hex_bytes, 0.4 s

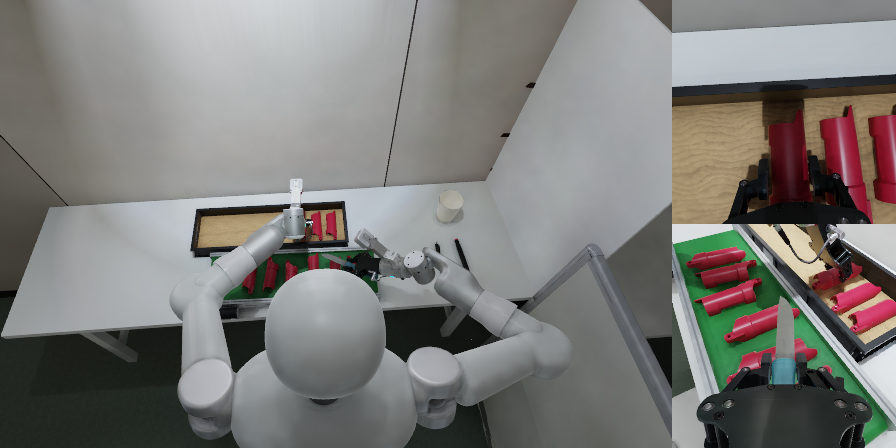R 51 1119 575, -73 59 35, 43 0 90, 23. L -120 1186 773, -2 84 55, 100 -3 8, 38. Camera 1237, 1 84 55, 100 -1 0

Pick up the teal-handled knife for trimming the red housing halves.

800800800800800800FFF78C82F878800800800FFF
